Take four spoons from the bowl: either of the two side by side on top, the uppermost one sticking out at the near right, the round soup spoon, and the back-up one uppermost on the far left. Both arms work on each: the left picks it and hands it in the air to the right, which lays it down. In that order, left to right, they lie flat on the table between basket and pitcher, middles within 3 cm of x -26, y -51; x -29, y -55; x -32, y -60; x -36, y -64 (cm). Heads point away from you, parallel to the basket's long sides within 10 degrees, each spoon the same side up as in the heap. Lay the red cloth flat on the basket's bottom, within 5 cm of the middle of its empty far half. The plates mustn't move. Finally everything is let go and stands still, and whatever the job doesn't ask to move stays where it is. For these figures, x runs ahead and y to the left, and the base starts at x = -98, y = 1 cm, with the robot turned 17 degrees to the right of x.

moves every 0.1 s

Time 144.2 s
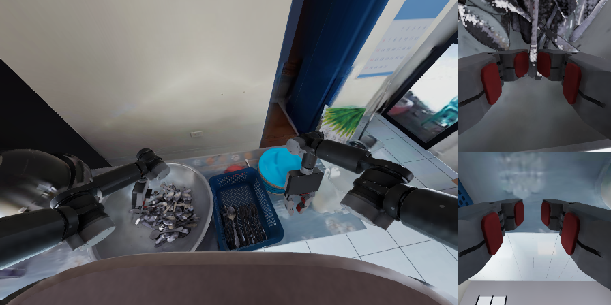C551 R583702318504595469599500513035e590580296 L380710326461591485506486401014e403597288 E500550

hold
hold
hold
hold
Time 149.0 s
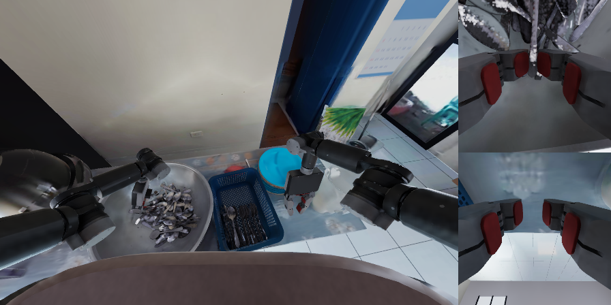C551 R583702318504595469599500513038e590580296 L380710326461591485506486401014e403597288 E500550

hold
hold
hold
hold
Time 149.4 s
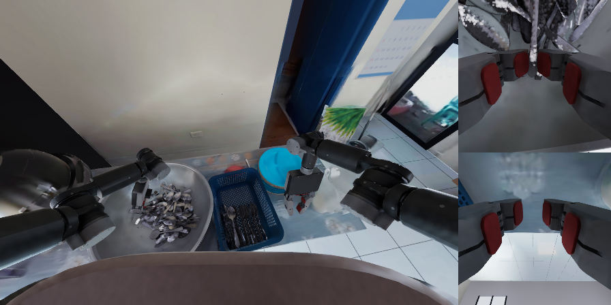C551 R583702318504595469599500513036e590580296 L380710326461591485506486401014e403597288 E500550

hold
hold
hold
hold
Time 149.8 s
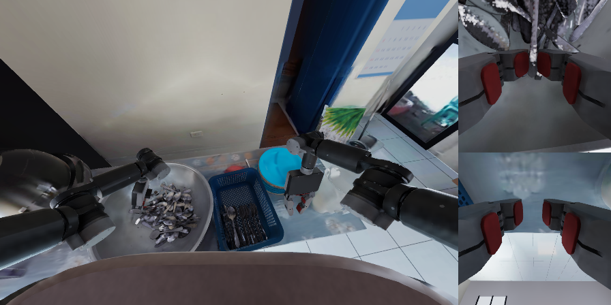C551 R583702318504595469599500513035e590580296 L380710326461591485506486401014e403597288 E500550

hold
hold
hold
hold
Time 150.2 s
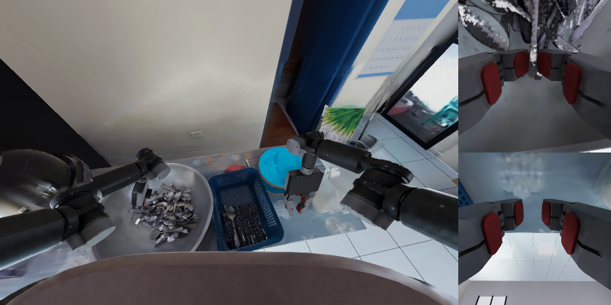C551 R583702318504595469599500513034e590580296 L380710326461591485506486401014e403597288 E500550

hold
hold
hold
hold
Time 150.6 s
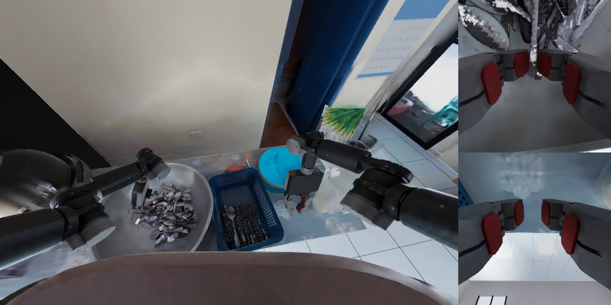C551 R583702318504595469599500513035e590580296 L380710326461591485506486401014e403597288 E500550

hold
hold
hold
hold
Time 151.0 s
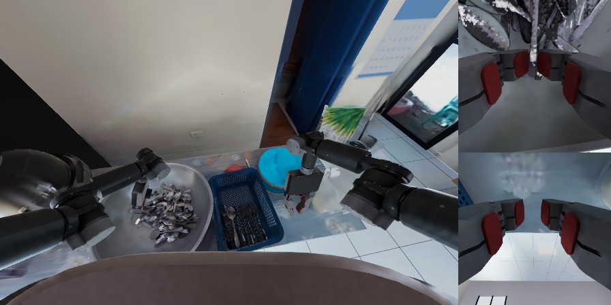C551 R583702318504595469599500513033e590580296 L380710326461591485506486401014e403597288 E500550

hold
hold
hold
hold
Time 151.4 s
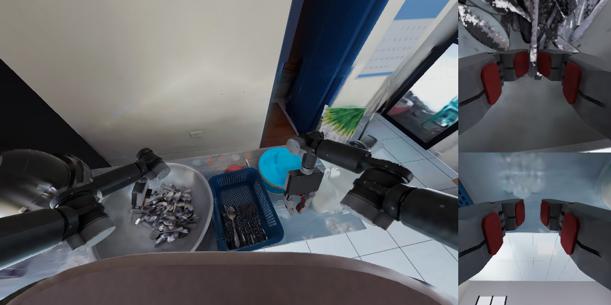C551 R583702318504595469599500513034e590580296 L380710326461591485506486401014e403597288 E500550

hold
hold
hold
hold
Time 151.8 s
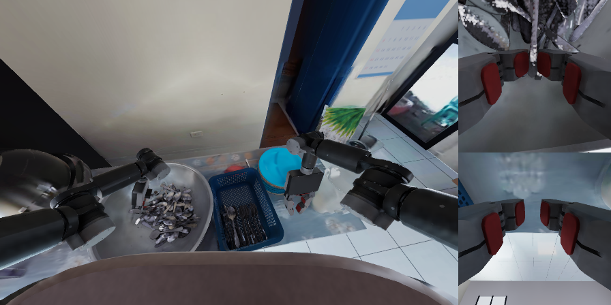C551 R583702318504595469599500513035e590580296 L380710326461591485506486401014e403597288 E500550

hold
hold
hold
hold
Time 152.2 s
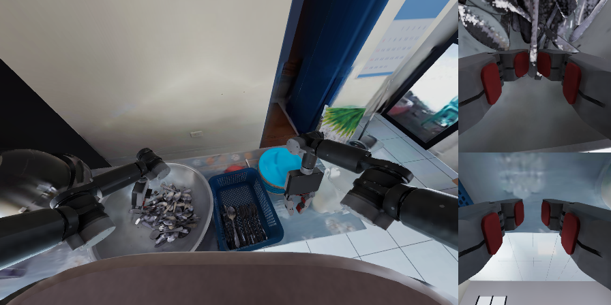C551 R583702318504595469599500513036e590580296 L380710326461591485506486401014e403597288 E500550

hold
hold
hold
hold
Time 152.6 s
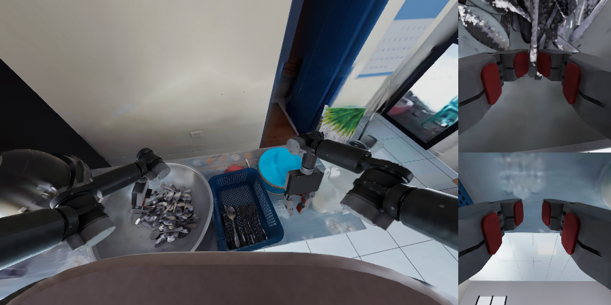C551 R583702318504595469599500513036e590580296 L380710326461591485506486401014e403597288 E500550

hold
hold
hold
hold
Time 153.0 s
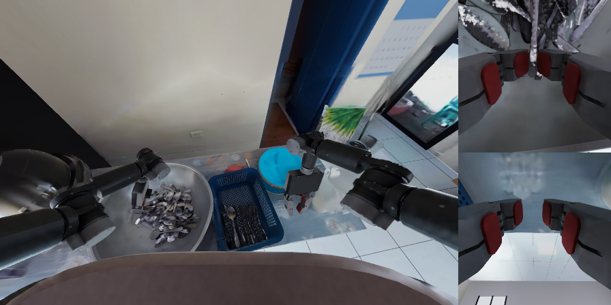C551 R583702318504595469599500513038e590580296 L380710326461591485506486401014e403597288 E500550

hold
hold
hold
hold
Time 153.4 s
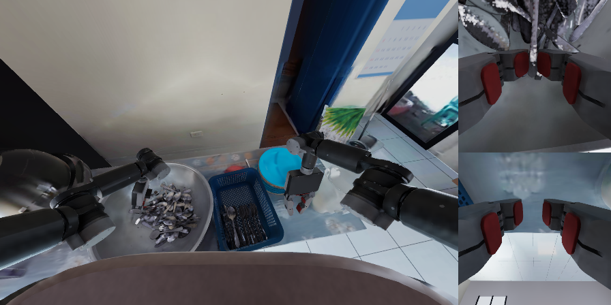C551 R583702318504595469599500513038e590580296 L380710326461591485506486401014e403597288 E500550

hold
hold
hold
hold
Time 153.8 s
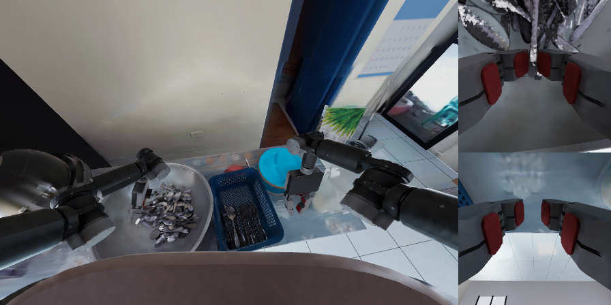C551 R583702318504595469599500513034e590580296 L380710326461591485506486401014e403597288 E500550

hold
hold
hold
hold
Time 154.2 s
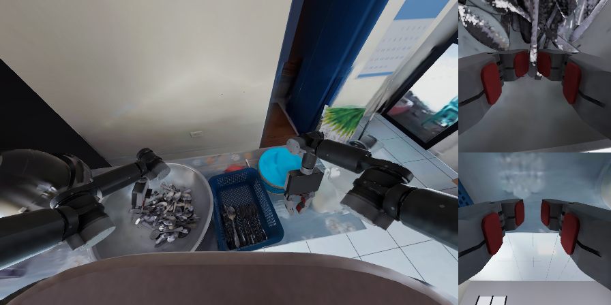C551 R583702318504595469599500513034e590580296 L380710326461591485506486401014e403597288 E500550

hold
hold
hold
hold
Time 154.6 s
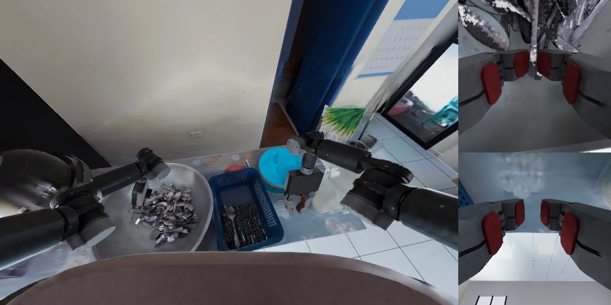C551 R583702318504595469599500513032e590580296 L380710326461591485506486401014e403597288 E500550

hold
hold
hold
hold
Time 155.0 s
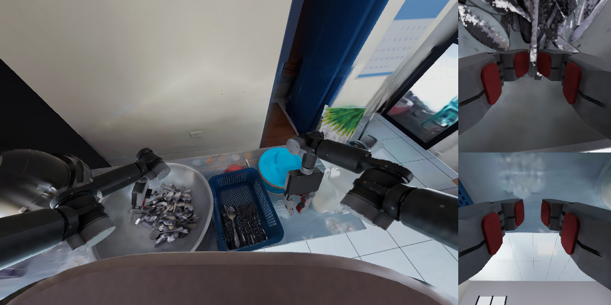C551 R583702318504595469599500513036e590580296 L380710326461591485506486401014e403597288 E500550

hold
hold
hold
hold
